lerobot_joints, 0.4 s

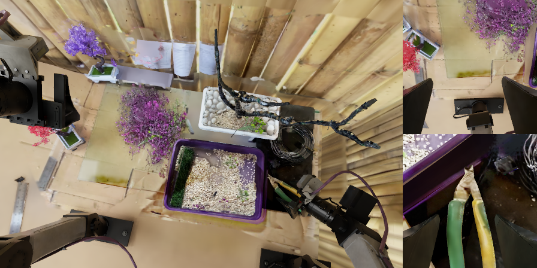R joints -21 74 21 -19 -56 -68, 221 -263 24, 45 71 -53, 84 -55 -2, 70. L joints 11 84 111 -88 6 9, 271 351 320, 50 -1 -87, 0 -100 1, 87. Camera 150 1 763, 28 6 -96, 18 -98 -1
{"right_j1.pos": -21.1, "right_j2.pos": 74.4, "right_j3.pos": 21.3, "right_j4.pos": -19.2, "right_j5.pos": -55.9, "right_j6.pos": -67.7, "right_grip.pos": 81, "left_j1.pos": 10.7, "left_j2.pos": 84.3, "left_j3.pos": 111.1, "left_j4.pos": -87.7, "left_j5.pos": 6.0, "left_j6.pos": 9.3, "left_grip.pos": 100}

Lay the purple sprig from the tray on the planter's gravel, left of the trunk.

{"right_j1.pos": -21.3, "right_j2.pos": 70.1, "right_j3.pos": 24.3, "right_j4.pos": -27.6, "right_j5.pos": -55.7, "right_j6.pos": -68.0, "right_grip.pos": 81, "left_j1.pos": 10.7, "left_j2.pos": 84.3, "left_j3.pos": 111.1, "left_j4.pos": -87.7, "left_j5.pos": 6.0, "left_j6.pos": 9.3, "left_grip.pos": 100}
